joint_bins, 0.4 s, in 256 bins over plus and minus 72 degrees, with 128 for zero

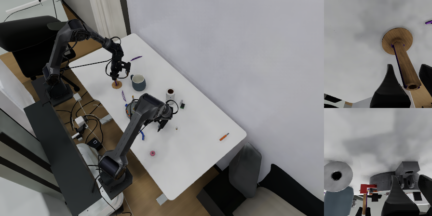R joints 15 149 -79 63 49 33, 320 -55 28, -22 63 -74, -95 -33 0, 36. L joints -7 128 -69 13 48 22, 325 286 89, -19 17 -97, -64 -77 -1, 43. Camera -2 -611 1095, 34 43 -84, 78 -62 0

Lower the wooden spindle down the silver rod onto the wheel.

128 128 128 128 128 128 94 128 128 129 128 128 128 113
